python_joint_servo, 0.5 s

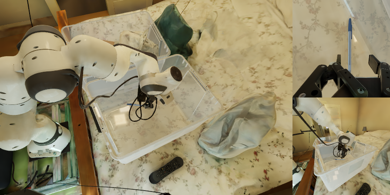R joints -5 28 9 -114 9 121 15, 511 73 2, -36 18 -92, 31 95 6, 60. Camera 401 -362 908, 12 45 -89, 97 -26 0
arm.servo_j([-0.087, 0.497, 0.153, -1.985, 0.164, 2.115, 0.267])
arm.gripper.move(0.060)

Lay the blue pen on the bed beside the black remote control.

arm.servo_j([-0.081, 0.507, 0.154, -2.035, 0.178, 2.178, 0.269])
arm.gripper.move(0.026)
